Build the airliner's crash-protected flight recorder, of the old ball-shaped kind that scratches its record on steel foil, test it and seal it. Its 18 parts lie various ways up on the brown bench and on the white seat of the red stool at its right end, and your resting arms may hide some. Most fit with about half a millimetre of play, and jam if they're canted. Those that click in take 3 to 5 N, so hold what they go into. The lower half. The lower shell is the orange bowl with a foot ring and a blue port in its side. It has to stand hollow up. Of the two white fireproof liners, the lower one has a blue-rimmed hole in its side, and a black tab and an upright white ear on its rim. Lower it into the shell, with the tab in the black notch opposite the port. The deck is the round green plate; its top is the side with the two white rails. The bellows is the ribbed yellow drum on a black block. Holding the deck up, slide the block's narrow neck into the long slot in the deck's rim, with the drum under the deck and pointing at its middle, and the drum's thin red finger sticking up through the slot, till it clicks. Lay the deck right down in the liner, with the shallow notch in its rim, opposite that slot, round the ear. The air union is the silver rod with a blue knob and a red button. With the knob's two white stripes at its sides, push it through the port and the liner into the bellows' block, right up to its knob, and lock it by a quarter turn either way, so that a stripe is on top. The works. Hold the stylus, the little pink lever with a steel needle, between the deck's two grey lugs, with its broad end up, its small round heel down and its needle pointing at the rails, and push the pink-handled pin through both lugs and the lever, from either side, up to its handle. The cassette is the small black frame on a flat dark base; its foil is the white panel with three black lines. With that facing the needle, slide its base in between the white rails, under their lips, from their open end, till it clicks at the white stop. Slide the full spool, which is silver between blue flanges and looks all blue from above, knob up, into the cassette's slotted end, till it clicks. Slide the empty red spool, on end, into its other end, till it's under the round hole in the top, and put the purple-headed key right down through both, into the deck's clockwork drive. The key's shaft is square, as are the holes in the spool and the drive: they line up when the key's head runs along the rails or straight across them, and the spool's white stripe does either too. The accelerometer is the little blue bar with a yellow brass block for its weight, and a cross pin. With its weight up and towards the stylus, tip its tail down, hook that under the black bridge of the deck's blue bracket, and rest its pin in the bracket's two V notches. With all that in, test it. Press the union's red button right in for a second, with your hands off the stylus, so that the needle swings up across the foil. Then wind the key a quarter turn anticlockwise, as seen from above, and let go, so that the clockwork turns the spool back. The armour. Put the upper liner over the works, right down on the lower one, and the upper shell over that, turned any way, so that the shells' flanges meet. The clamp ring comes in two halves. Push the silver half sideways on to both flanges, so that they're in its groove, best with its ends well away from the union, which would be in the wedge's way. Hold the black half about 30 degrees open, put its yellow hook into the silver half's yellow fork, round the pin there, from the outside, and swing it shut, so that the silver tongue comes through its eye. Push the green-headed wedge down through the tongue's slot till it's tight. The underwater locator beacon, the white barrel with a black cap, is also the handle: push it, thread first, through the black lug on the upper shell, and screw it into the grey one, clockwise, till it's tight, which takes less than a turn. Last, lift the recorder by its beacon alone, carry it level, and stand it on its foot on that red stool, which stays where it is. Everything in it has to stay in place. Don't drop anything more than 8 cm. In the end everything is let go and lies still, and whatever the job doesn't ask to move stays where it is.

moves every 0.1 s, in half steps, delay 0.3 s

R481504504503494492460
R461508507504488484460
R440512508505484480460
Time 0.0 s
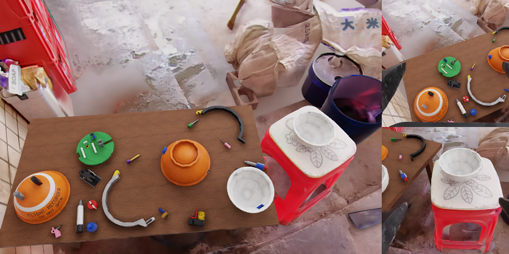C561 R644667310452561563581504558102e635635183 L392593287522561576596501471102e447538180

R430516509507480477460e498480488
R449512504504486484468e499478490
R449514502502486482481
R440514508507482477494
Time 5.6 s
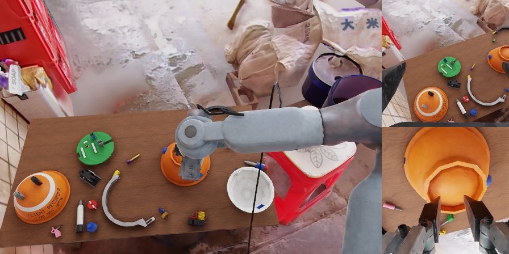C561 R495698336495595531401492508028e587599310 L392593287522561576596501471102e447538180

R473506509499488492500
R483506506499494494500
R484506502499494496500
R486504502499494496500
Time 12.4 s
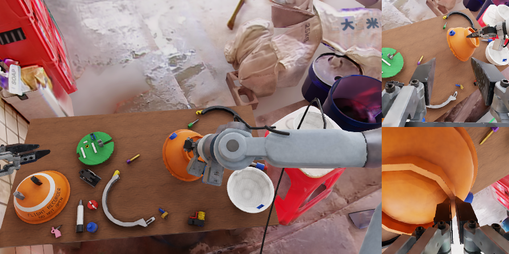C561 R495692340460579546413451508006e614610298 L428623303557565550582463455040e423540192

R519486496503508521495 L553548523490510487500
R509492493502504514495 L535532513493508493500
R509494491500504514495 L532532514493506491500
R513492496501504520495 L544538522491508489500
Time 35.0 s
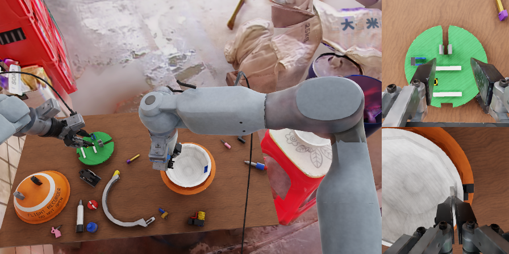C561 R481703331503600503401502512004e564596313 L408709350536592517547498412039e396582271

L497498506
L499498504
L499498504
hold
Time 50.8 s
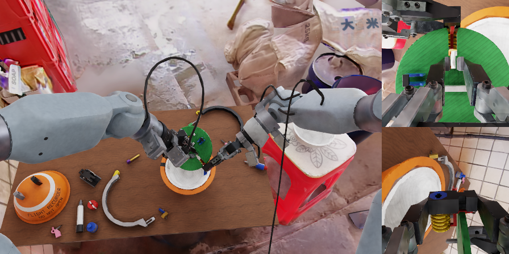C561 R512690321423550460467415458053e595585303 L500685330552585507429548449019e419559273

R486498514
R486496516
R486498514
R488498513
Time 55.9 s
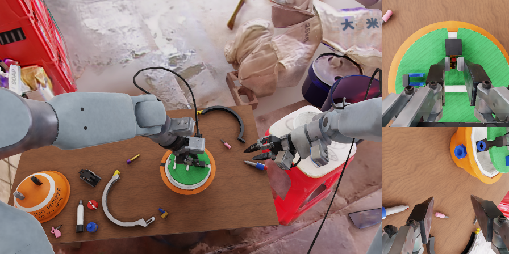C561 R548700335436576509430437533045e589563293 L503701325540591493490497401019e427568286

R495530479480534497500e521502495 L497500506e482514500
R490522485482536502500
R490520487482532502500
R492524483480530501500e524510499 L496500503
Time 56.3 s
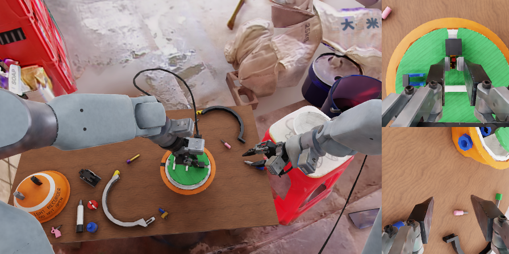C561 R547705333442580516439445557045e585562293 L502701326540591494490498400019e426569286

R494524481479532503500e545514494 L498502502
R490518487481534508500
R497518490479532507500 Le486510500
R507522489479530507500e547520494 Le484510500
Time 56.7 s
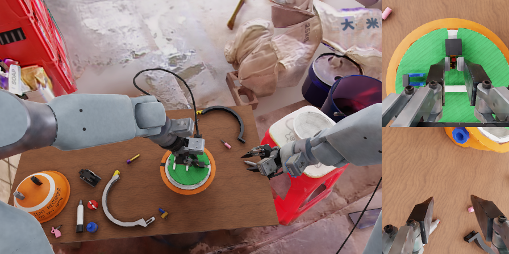C561 R546709332445581520457453577045e588563293 L502701326540591494490498400019e425570286

R517520490479530509500e568524487
R521516495480534512500
R533514498481532510500
R541516495479532509500e568524474
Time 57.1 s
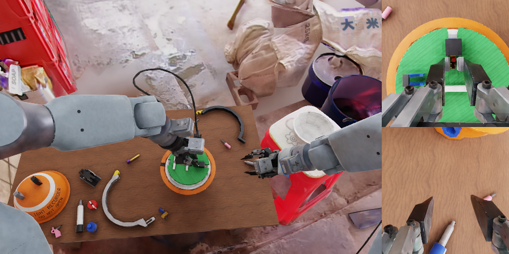C561 R547713331446582520479464591045e595566292 L502701326540591494490498400019e424571286

R552516501481532510500e587530465
R554510505482532514500
R560510508482532512500
R560512504483530510500e565528462
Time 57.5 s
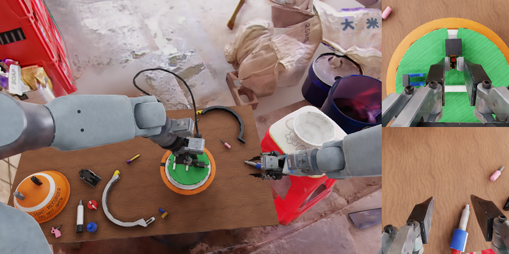C561 R554716331445581521504477597045e607570288 L502701326540591494490498400019e424571286

R540508501489518507500e559526463 Le490508499
R529504506491516507500 Le488508498
R528504506491516507500
R530508500491514505500
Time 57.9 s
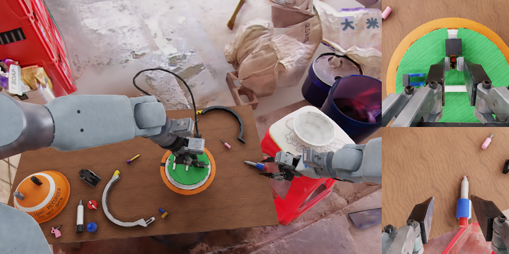C561 R564718332444580523524489597045e618575283 L502701326540592494490498400019e424571286

R527508497491512505500e531518476
R518506498496508503500e529516476
R514502502498508504500
R512502500496506503500
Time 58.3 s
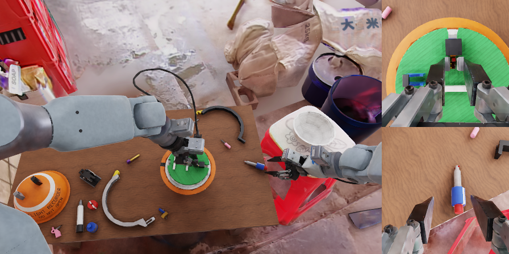C561 R569718332443579523533497594045e622577279 L502701326540591494490498400019e423572286

R514504498496506503500
R516504498496508501500
R517506496496508501500
R511504495496506503500
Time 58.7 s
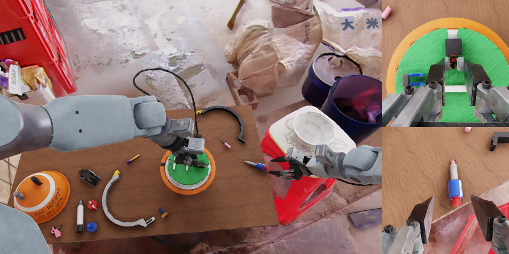C561 R571718334443578524537499593045e626579277 L502701326540591494490498400019e423572286

R509504495
R505504495
R503504494
R503504494
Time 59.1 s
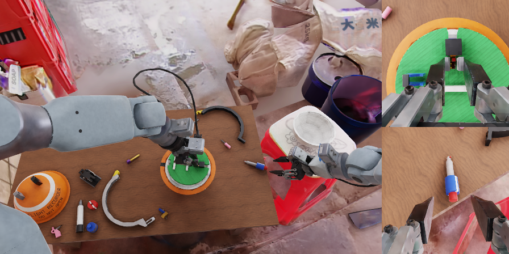C561 R573718334443578524541502591045e626580276 L502701326540591494490498400019e422572286

R503504494
R503504494
R501504496
hold
hold
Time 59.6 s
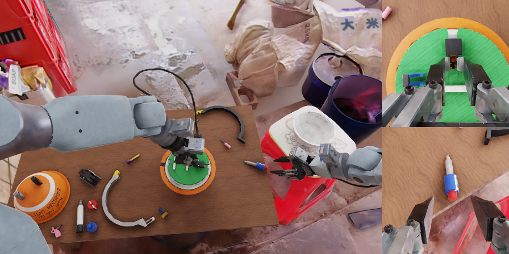C561 R573719333443578524541502591045e627580276 L502701326540591494490498400019e422572286

hold
hold
R489514507502496500489 L498508502
R480528514502494498489 L496516501
R476530515500494498492 L496516501
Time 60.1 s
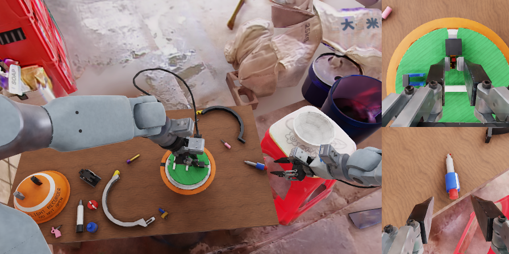C561 R574719333443578524541502591045e627581277 L502701326540591494490498400019e422573287

R476526513500492500500 L498514502
R482522514 L500512502
R491512509 L500508502
R489508509 L500506502
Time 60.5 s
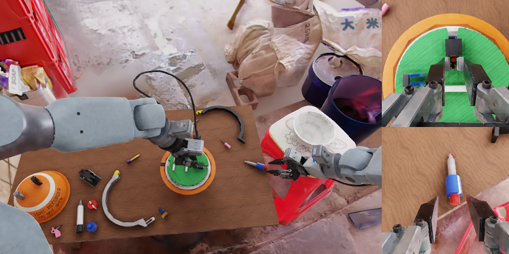C561 R569725335442578522538502593034e625585281 L502703326540591494490498400019e422574287

R489510509 L500508502
R487510506 L500510502
R491506507 L500506502
R491504507e502508502 L500506502
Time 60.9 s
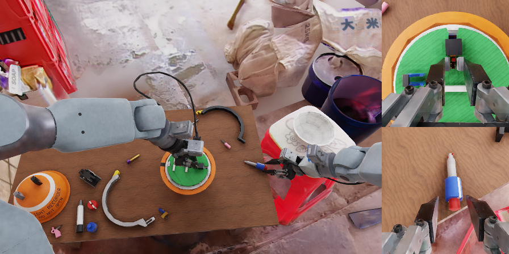C561 R568728336441578521537502593034e624588284 L502705326540591494490498400019e423575288

R491506509e502508502 L500508502
R491508507 L500510500
R493508505 L500508500
R496504503
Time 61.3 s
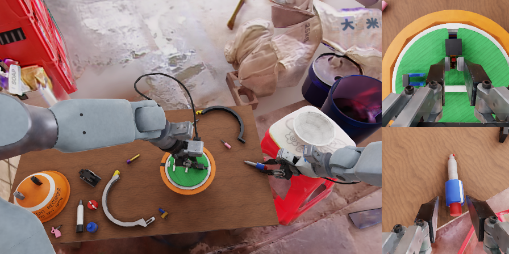C561 R566729337441578521536502593034e624589285 L502706326540591494490497400019e423575289

R498500504
R499498504500498498466
R499498504500498498466
R498498504500498500479
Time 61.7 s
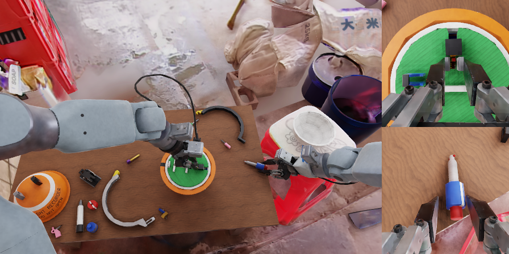C561 R565730337441578521537502593034e624590285 L502707326540591494490498400019e423576289

R500498502500500500479
R500500502500500500479
hold
hold
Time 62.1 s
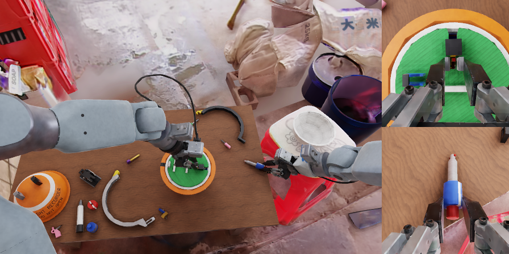C561 R565730337442578521536502593021e624590286 L502707326540591494490498401019e423576289

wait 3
R496476499498500502490
R492450497496498501490
R481452491485496506490
R470468484472492511490
R468482486470490512490
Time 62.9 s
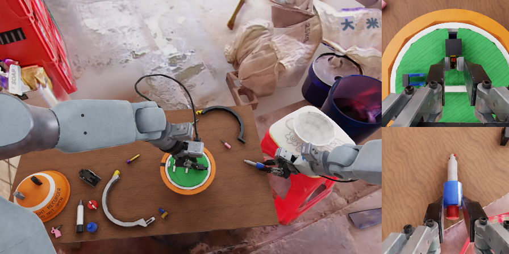C561 R565726337441578519535504593021e623588285 L502707326540591494490498401019e423576289

R469488490472492513490e489526523
R470494486470492510490e488532527
R468494486470490512490
R465492487470490512490
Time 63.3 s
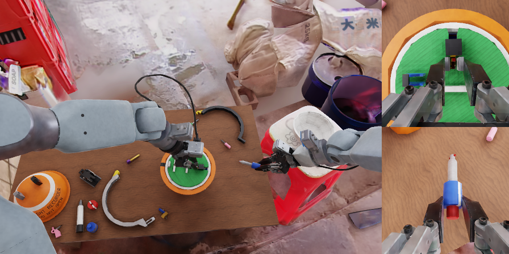C561 R558720332433574498528528592021e620588288 L502707326540591494490498401019e423576289

R470496486468492510490
R468496486470492512490
R468496486470490512490
R470498486472492511490
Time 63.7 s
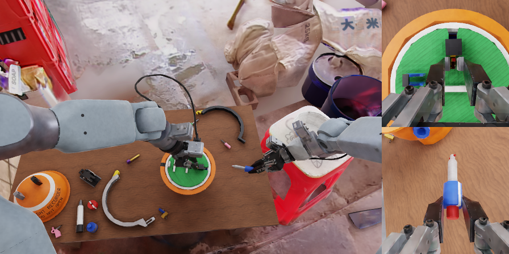C561 R550718328427565476518551584021e616596294 L502707326540591494490498401019e423576289

R473498492477494509490
R483500494483496506490
R486502500494498501490e499522504
R486502500498498500490e504514499
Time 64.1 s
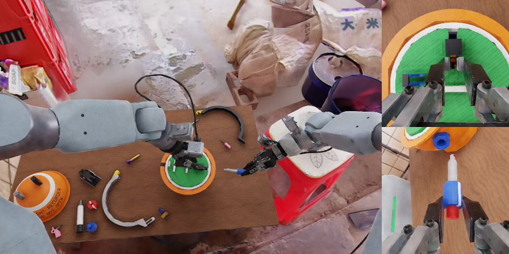C561 R543716325424551460508569572021e610604300 L502707326540591494490498401019e423576289

R486498502498500502490
R492502501
R490500499498500502490
R488500498
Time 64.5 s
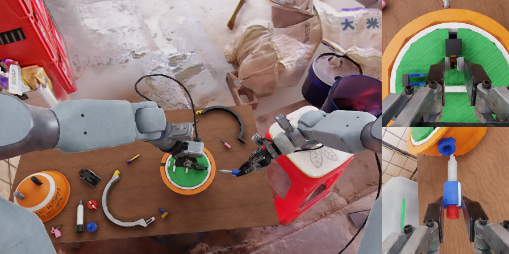C561 R540716325424549457506571570021e609607302 L502707326540591494490498401019e423576289

R488500498
R492500501498500500490
R496500499e506508497
Re509508495
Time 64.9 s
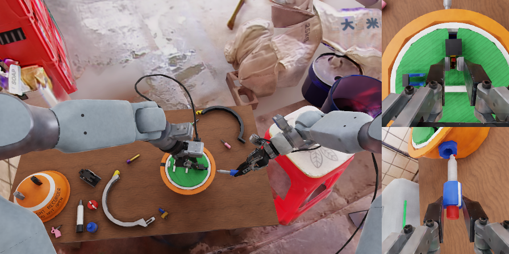C561 R538716325424548456505572569021e608608303 L502707326540591494490498401019e423576289

hold
R506502501
R506502501
R506500501
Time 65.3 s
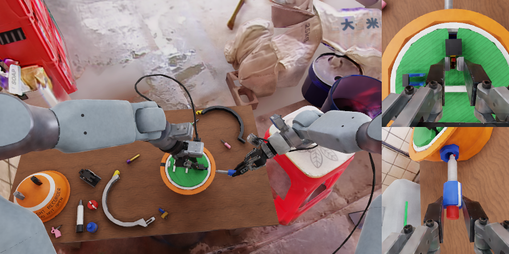C561 R536716325424547455504572569021e608609303 L502707326540591494490498401019e423576289

hold
hold
hold
hold
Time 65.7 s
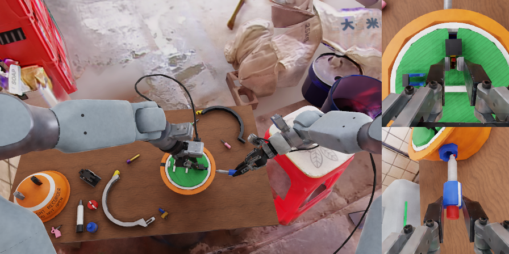C561 R537716325424548456505572569021e609610302 L502707326540591494490498401019e423576289

R497502496501498506490
R495502491502496512490
R489504494501498508490
R482502502
R473498505
R468498500
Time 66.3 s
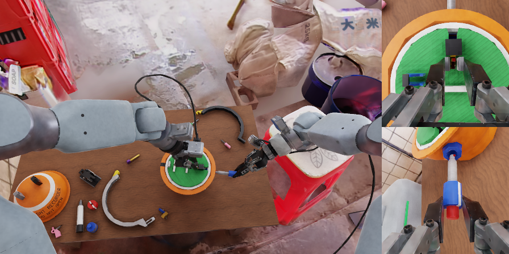C561 R536717323423544455501572569021e609611302 L502707326540591494490498401019e423576289

R460496499e494508503
R452492500e493510505
R462492501
R474494501
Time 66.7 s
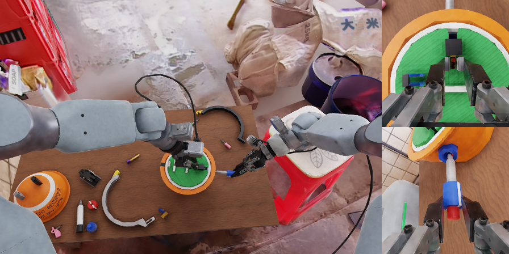C561 R533717324423545455502572569021e608612303 L502707326540591494490498401019e423576289

R474494501
R474494501
R472494500
R467494502
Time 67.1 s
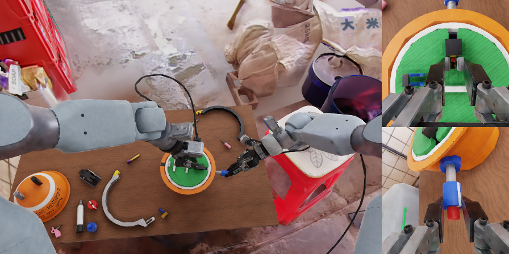C561 R530717324423545455502572569021e608613303 L502707326540591494490498400019e423576289

R467494502
R466494502
R462494501
R462494501
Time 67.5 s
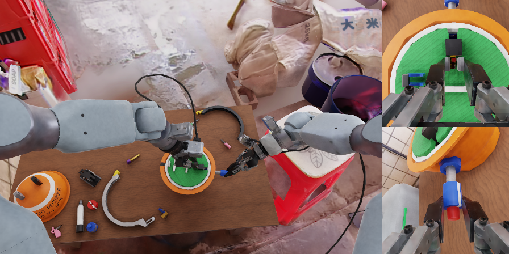C561 R529717325423545455502572569021e607613303 L502707326540591494490498401019e423576289

R464494501e494510503
R466494502e494510503
R467492502
R472492500 L504502497
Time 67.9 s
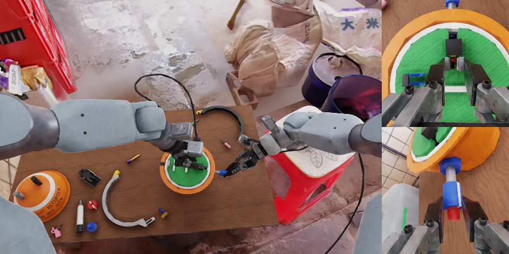C561 R528717325424546455502572569021e607613303 L501707327540591494490498400019e423576289

R472492500 L504502497
R472492500 L504502497
R472492500 L504502497
R472492500 L504502497
R472492500 L504502497
R472492500 L504502497
R472492500 L504502497
R472492500 L504502497
R472492500 L504502497
R478494501500500502490 L504502497
R482494500500500500490 L504502497
R484494500 L504502497
R488496500500502498490 L504502497
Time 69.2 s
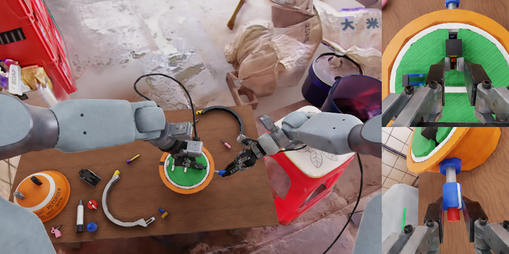C561 R528717325424546455502572569021e607613303 L501707327540592494490498400019e423576289

R494498499501502496490 L504502497
R496498499 L504502497
R496498499 L504502497
L504502497
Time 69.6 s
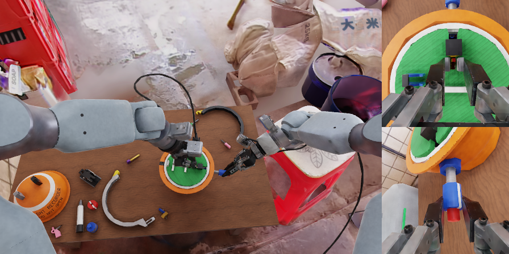C561 R527717325424548455504572569021e607612303 L501707327540592494490498400019e423576289

L504502499
L502502498
L502502496
L504502497
L504502497
L504502499
L502502498
L502502496
L504502497
L504502497
L504502499
R492498501500500498490 L502502498
R486498502 L502502496
R484496502 L504502497
R486498502 L504502497
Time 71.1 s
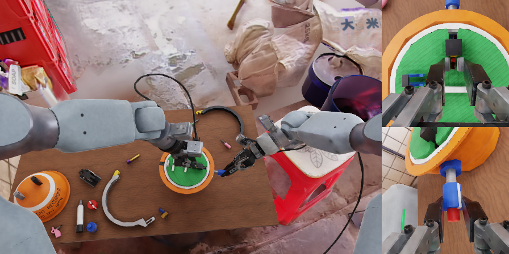C561 R527717325424548456505572569021e607611303 L501707327540592494490498400019e423576289

R486498502 L502502496
R486498502 L502502496
R486498502 L502502496
R484498502 L502502496
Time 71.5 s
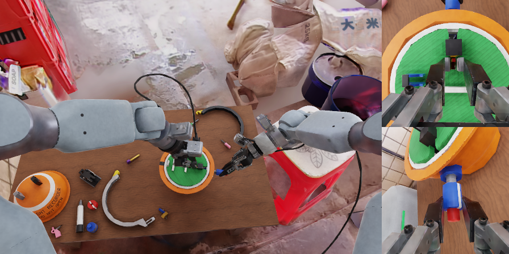C561 R525717325425549456506572569021e606611304 L501707327540591494490498400019e423576289

R484498502 L502502496
R486498500 L502502496
R486498502e502506500 L502502496
R486498502 L502502496
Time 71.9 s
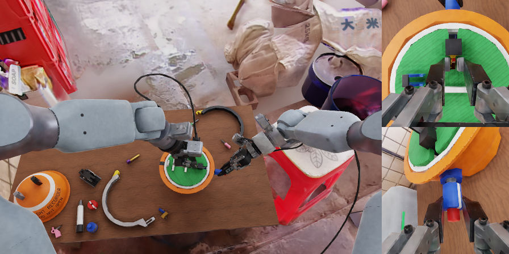C561 R524717325425549456506572569021e606611304 L501707327540591494490498400019e423576289

R486498500 L502502496
R488498500 L504502497
R488498500 L504502497
R488498500 L502502496
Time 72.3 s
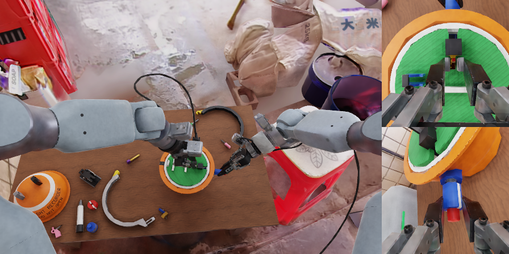C561 R524717325425549455506572569021e606611304 L501707327540591494491498400019e423576289

R488498500 L502502496
R488498500 L502502496
R488498500 L502502496
R488498500 L504502497
R488498500 L504502497
R488498500 L502502496
R494498501 L502502496
R500498500 L502502496
R506498501 L504502497
R510498499 L502502496
R510498499 L502502496
R512498500 L502502496
R516498500 L501502496
R516498500
